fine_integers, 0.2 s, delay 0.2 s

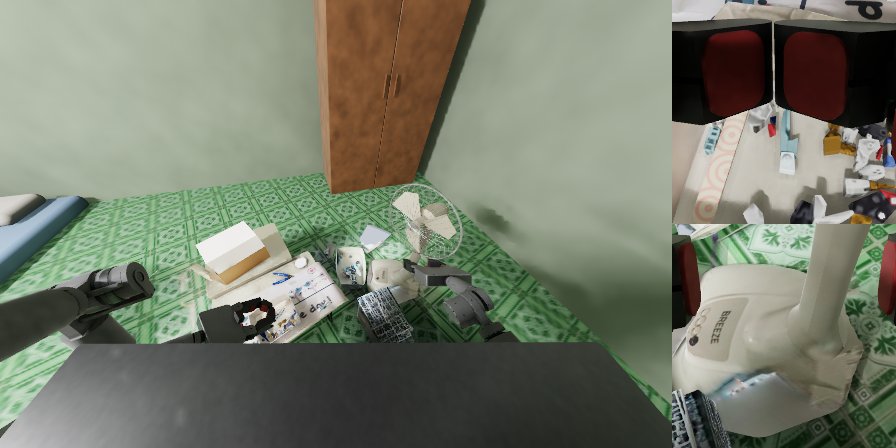R 693 -421 154, 73 -2 -68, -1 -100 2, 106. L 484 301 90, 54 -61 -58, -75 -67 0, 1. Base. Camera 134 -1 995, 71 1 -70, 0 -100 -1
69316,-42109,15366,28601,-105,12454,10600,48409,30122,9047,22821,-10229,11770,148,0,0,0

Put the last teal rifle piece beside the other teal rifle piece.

69319,-42119,15358,28592,-89,12436,10600,47924,30833,8074,22527,-10095,12146,69,0,0,-10
